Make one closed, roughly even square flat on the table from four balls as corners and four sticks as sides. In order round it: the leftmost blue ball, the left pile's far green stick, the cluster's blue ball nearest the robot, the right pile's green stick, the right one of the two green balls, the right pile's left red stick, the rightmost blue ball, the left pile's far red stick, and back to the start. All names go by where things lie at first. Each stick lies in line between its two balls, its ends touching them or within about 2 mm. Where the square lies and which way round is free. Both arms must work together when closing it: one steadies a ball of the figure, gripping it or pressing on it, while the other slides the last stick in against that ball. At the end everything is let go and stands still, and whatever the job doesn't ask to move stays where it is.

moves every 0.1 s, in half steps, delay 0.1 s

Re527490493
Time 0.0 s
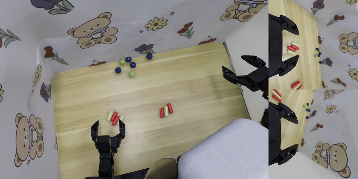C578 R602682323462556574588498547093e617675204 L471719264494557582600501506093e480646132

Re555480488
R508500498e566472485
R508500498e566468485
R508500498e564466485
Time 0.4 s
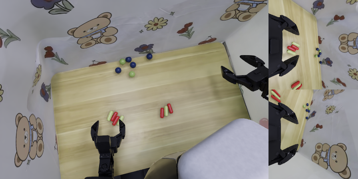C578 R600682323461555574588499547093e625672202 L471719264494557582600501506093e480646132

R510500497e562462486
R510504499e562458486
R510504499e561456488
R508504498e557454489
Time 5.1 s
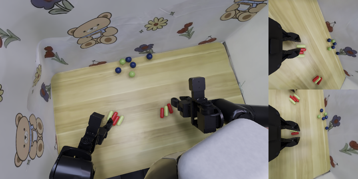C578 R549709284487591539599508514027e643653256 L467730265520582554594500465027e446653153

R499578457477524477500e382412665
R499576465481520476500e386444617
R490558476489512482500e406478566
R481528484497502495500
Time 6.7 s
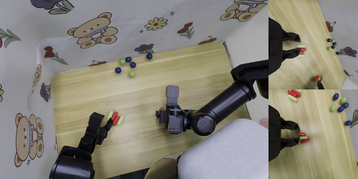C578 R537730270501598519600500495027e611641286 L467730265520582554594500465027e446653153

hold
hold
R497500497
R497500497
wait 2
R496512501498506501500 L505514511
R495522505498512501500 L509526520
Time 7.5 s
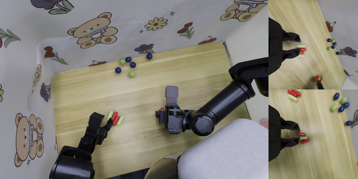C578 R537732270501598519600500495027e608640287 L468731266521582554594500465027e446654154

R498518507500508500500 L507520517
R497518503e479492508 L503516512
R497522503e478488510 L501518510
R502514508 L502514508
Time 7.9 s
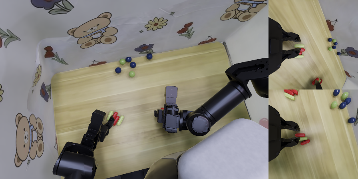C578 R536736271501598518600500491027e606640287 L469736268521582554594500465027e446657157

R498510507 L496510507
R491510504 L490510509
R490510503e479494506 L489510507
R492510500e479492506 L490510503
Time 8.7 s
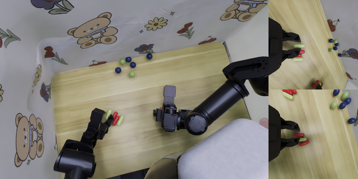C578 R535736272502598519600500491027e604639288 L467738270521582554594500465027e446658159

hold
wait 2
R496500501 L497500503
R492500502 L495500503
R490502503 L493500504
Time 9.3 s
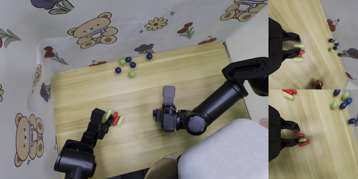C578 R534737271502598519600500491027e603640288 L467738270520582554594500465027e445658159

R490506503 L493502504
R492508502e481492505 L493502506
R496512501e483492505 L495504505
R498514501 L497504503
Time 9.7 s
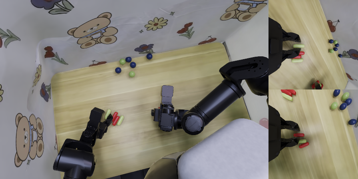C578 R533737272502598519600500490027e601639288 L466739271520582554594500465027e445658159

R500500500 L500500500
R500500500 L500500500
R498496501
R499494498
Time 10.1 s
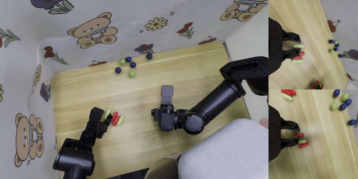C578 R533737272502598519600500491027e601639288 L466739271520582554594500465027e445658160

R499494498
hold
hold
R504498501
R506496500
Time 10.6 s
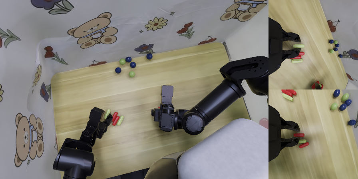C578 R533736272502598519600500491027e602639289 L466739271520582554594500465027e445658160

R506502500
R504510499
R502510499e488494503
R502510501e487492505
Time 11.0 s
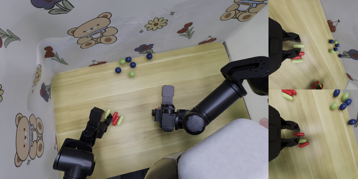C578 R534738272502598518600500491027e602639289 L466739271520582554594500465027e445658160

R499508502
R501508502
R502506501500502500473 L500500500500500500473
R502504499500502500473 L500500500500500500473
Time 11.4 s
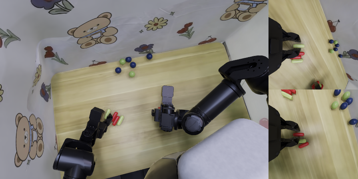C578 R533738272501598519600500491023e600638289 L466739271520582554594500465023e445658160

R502502499500500500482 L500500500500500500482
R502502499500500500483 L500500500500500500483
R502502499500500500483 L500500500500500500483
L500500500500500500483
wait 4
R502492499
R502482499
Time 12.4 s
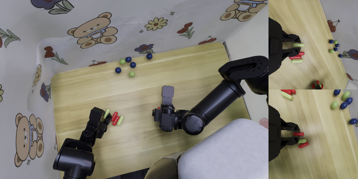C578 R534738272501598519600500491018e601637289 L466739271520582554594500465018e445658160

R494464516499498498490
R483452531500496500490
R471460555502488501490
R467478562501480502490
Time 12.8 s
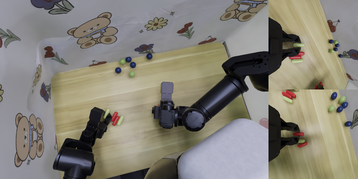C578 R532732275502598518600499494018e601634291 L466739271520582554594500465018e445658160

R467484571502480501490
R469492572502480501490
R468500568502480499490
R474504565502482499490
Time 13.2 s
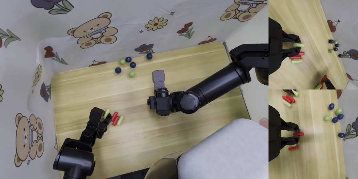C578 R525731289498598518599499512018e601626294 L466739271520582554594500465018e445658160

R479500545502488501490
R486508535502494499490
R487516522500494500490e495512497
R489516521500494500490e497516497
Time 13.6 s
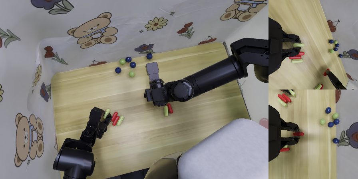C578 R522733296497598519598500520018e598624294 L466739271520582554594500465018e445658160

R492514517
R491510515501498502490
R494506510
R497508505
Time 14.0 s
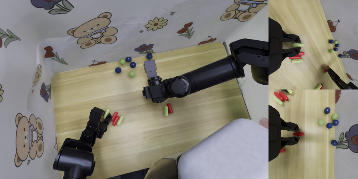C578 R521735298496598518598500522018e598626294 L466739271520582554594500465018e445658160

R499512502
R498514501
R501512502
R501508502e503516495
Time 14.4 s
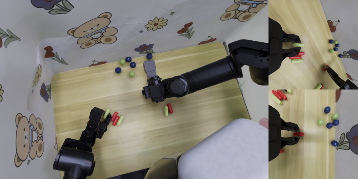C578 R520737299496598518598500522018e597627293 L466739271520582554594500465018e445658160

R500504500e505514495
hold
hold
hold
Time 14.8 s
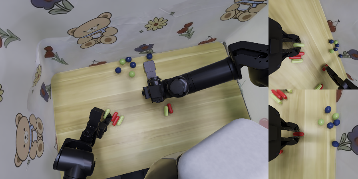C578 R520738299496598518598500522018e597629293 L466739271520582554594500465018e445658160

hold
R501500504
R499502504
hold
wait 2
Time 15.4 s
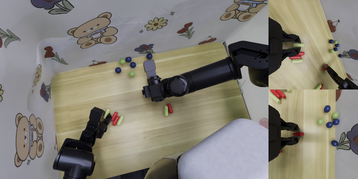C578 R521738300496598518598500522018e597629293 L466739271520582554594500465018e445658160

hold
hold
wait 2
R499500498500498500514 L500490500
R500500500500498500513 L500480500
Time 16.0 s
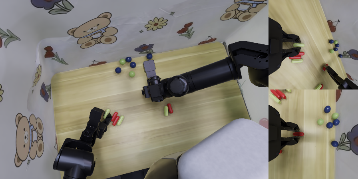C578 R520738299496598518598500522018e597629293 L466739271520582554594500465018e445658160

R500500500500500500511 L513464511
R502500501500500500505 L524456519500498500490
R502492501 L540460535502488499490
R502482501 L552474540502480499490
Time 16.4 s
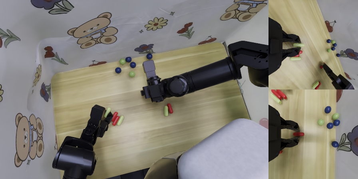C578 R520738299495598518597500523029e598629293 L468732274517583554595501468018e449662163

R503462497 L565482543503474495490
R508448492e527492501 L564486545503468495490
R520450474502504499500e541500498 L561492542503468497490
R531460455500506500500 L558492539503470497490
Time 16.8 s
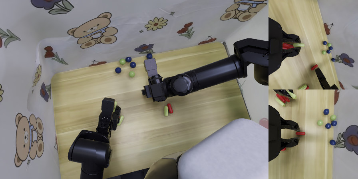C578 R522729298496598519598500521030e602627293 L479730282505582557599502489018e466673170

R530474449498504501500 L546496527501478496490
R533484452500508500500 L544500526499478496490e565516528
R542492446500512500500 L538504525499474498490e568512530
R542500439500510500500 L542504524499478498490
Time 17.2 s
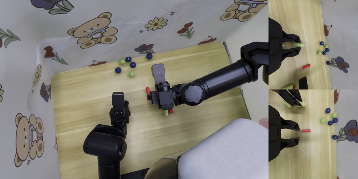C578 R529725288497598519599500515030e609629292 L486730287495581558600501508018e483678176

R544504441500512500496 L542508524499482498490
R542506441498514499500 L542510526499484498490
R540506446498512499500 L537512521499486498490
R524504465500506500500e498498501 L524508514499492498490
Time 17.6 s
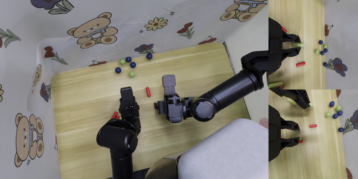C578 R536725279499598520600500506027e613632290 L492731292489581557598501519018e492679180

R521508472499506498500e491494504 L520514511
R518508481500506500500 L520518511499498498490
R519510478500506500500 L519520508e475502509
R518508481 L516518506e469504508
